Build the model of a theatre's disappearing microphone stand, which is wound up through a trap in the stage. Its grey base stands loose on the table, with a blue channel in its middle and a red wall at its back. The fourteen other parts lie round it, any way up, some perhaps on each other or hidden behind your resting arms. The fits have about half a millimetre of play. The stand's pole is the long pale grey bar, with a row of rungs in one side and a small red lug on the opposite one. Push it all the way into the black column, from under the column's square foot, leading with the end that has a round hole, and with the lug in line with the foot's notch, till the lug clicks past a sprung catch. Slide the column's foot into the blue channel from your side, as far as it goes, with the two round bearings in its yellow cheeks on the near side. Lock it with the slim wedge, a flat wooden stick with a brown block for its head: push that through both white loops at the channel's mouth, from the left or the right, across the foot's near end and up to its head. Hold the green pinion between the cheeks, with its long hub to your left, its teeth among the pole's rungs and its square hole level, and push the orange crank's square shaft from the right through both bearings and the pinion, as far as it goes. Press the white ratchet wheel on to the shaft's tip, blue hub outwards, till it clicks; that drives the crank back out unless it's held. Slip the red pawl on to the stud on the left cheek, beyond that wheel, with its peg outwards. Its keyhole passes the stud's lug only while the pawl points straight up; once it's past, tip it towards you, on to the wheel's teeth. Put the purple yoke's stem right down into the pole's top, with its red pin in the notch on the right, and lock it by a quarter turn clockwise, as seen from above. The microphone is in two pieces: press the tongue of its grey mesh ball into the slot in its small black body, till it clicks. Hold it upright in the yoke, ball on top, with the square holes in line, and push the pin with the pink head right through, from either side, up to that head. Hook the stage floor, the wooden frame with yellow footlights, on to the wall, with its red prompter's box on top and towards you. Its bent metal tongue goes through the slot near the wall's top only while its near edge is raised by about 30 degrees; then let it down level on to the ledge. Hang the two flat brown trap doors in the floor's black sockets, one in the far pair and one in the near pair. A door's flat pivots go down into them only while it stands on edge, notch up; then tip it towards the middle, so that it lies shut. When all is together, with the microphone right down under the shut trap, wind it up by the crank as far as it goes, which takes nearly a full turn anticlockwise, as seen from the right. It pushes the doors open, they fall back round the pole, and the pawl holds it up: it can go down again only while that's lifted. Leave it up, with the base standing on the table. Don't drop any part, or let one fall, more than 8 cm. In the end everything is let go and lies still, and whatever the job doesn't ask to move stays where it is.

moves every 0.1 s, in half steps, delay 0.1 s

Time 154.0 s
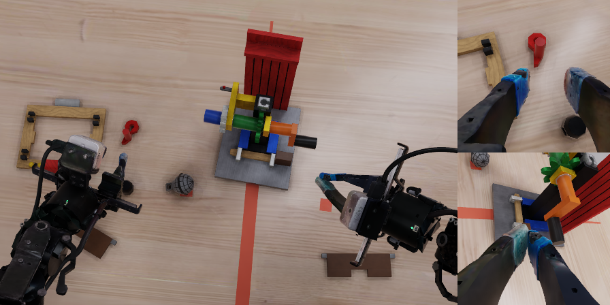C571 R529695310425537555535451580000e582641243 L458717328530551580594501465027e437658243

L512516537502500502500
L511512529
L512512521
L512510519
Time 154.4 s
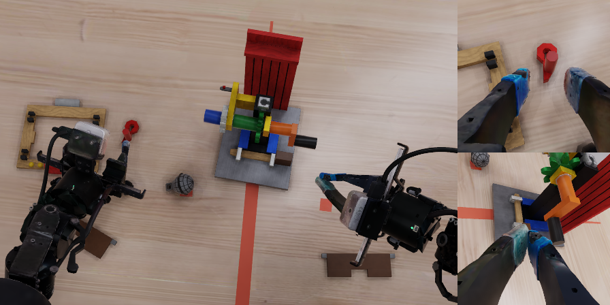C571 R529695310425537555535451580000e582641243 L459719334529551581594502466027e440659250

L512508515
L509508513
L509508513
L509508513
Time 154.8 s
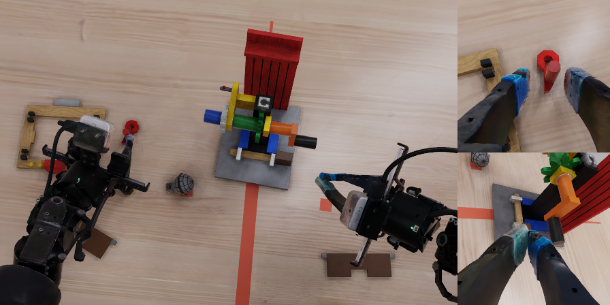C571 R529695310425537555535451580000e582641243 L460721337529551581594502466027e442659253

L509506511
L507502505500502500473
L506500501500502500473
L506500501500500500486
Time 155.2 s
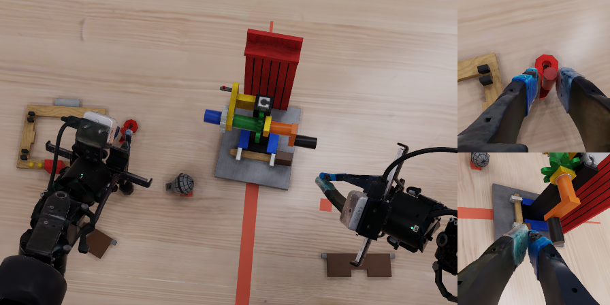C571 R529695310425537555535451580000e582641243 L461722338529551581594502466010e444659256

L504500500500500500491
L506500499500502500491
L504500500500502500491
hold
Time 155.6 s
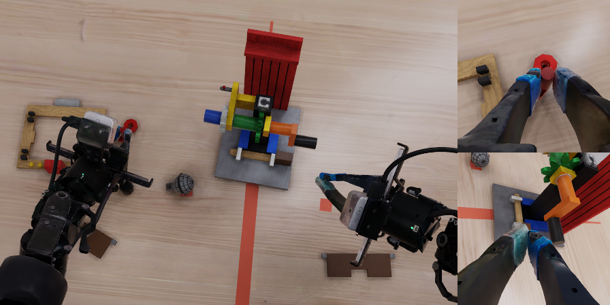C571 R529695310425537555535451580000e582641243 L461722338529551581594502465010e444659255

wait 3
L500492500
L500482500
L500468500502492500491
L496464496502484500491
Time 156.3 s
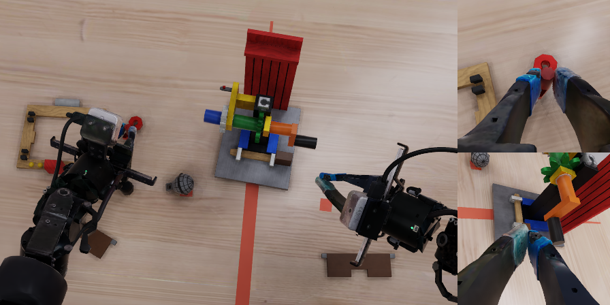C571 R529695310425537555535451580000e582641243 L463719339528551581594502466010e443660253

L507468487502472498491
L512476483502460498491
L522494478501456494491
L522506478501458494491
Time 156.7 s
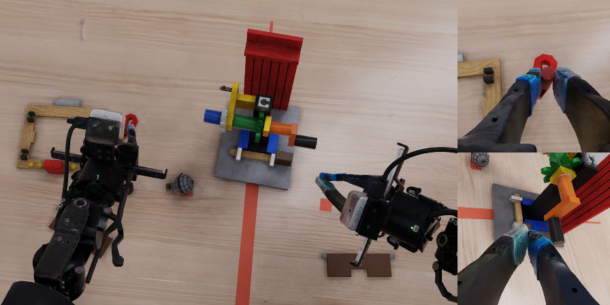C571 R529695310425537555535451580000e582641243 L464714337511550586599503486010e445661246

L512518483500470496491
L507524491500482496491
L496526496498490500491
L494518501
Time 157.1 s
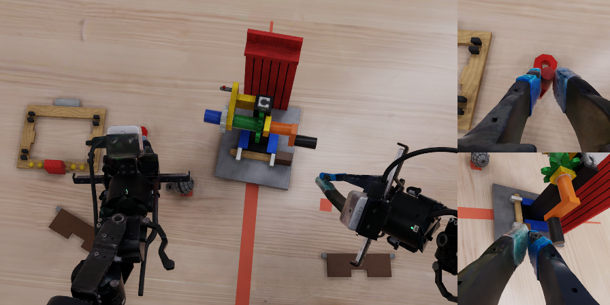C571 R529695310425537555535451580000e582641243 L467719333497551586600500504010e453664244

L494506503
L494502501
L494500503
L496500502
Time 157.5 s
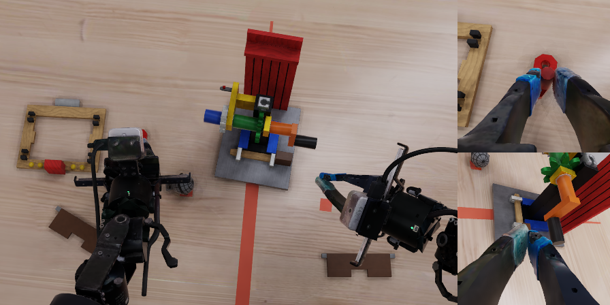C571 R529695310425537555535451580000e582641243 L466720333496551586600501504010e454664245

L496498502
L496498500
hold
hold
hold
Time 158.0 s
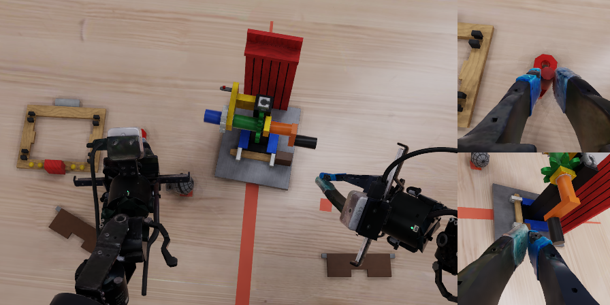C571 R529695310425537555535451580000e582641243 L466720334496551586600500505010e455664245

hold
L498504500502492498491
L498510500502486498491
L502516496500484498491
L502514498500484498491
L502514500500484496491
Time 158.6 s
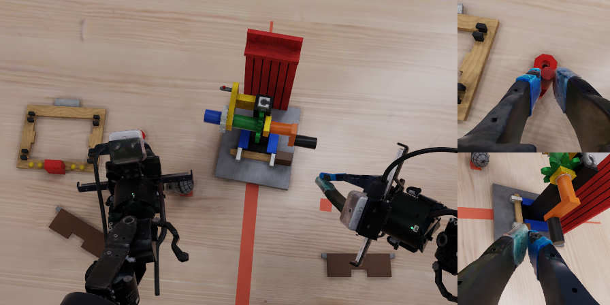C571 R529695310425537555535451580000e582641243 L466722333487550586599500515010e458664246

L502514500500484496491
L502512496498490498491
L501512494496496498491e494500505
L499508494e490500503
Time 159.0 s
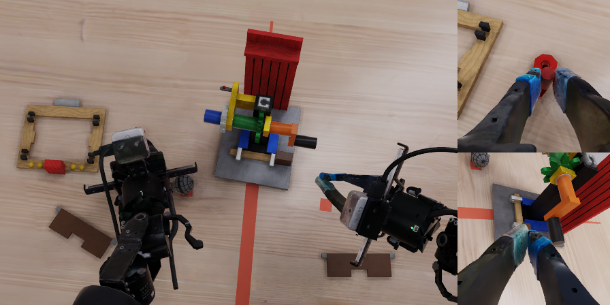C571 R529695310425537555535451580000e582641243 L466722335481548586597497523010e461664248

L501508494
L501510494
L501510494
L499508494
L500500500500500500491
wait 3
L500500500500500500514
L500500500500500500511
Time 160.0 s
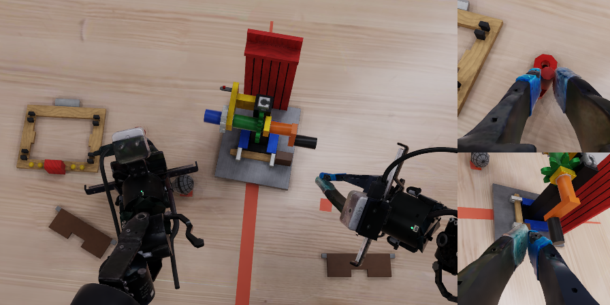C571 R529695310425537555535451580000e582641243 L466722335482548586598497522011e460664248

L500500500500500500508
L500494504
L500494504
L500494504
L500496504
L498496502
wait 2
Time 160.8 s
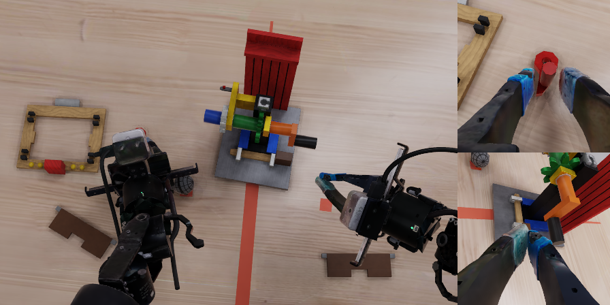C571 R529695310425537555535451580000e582641243 L466722335482548586597497522020e460664248

hold
hold
L501496492
L505492485
L507486473498504500500
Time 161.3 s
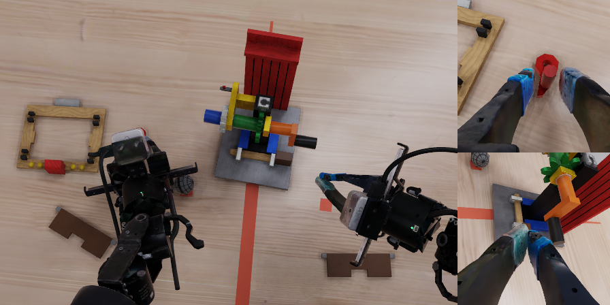C571 R529695310425537555535451580000e582641243 L466721333481548586597497523020e459664246

L506482465498508500500
L501482470494522503500
L498484476490532503500
L491482489488544505512
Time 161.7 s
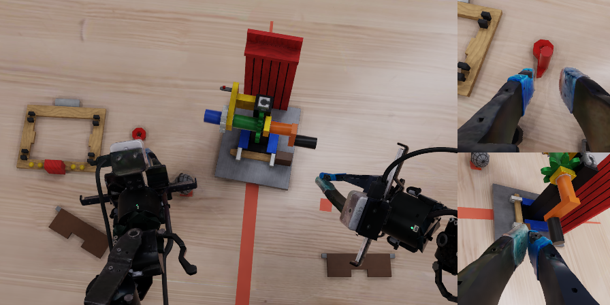C571 R529695310425537555535451580000e582641243 L466718328492552585600499510020e452663240

L490486497486550505512
L484488502487552507507
L484488504487552507500
L484488506487552507500
